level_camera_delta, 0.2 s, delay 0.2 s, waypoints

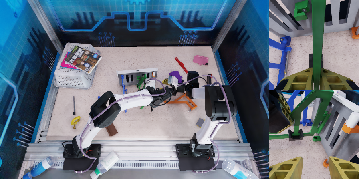R 158 861 508, -93 25 27, 22 -21 95, 31. L 43 873 476, -26 67 70, 96 27 10, 6. Camera 970, -1 87 49, 100 1 0

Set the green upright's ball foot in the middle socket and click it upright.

R501500501500499499501 L498511500499500502494
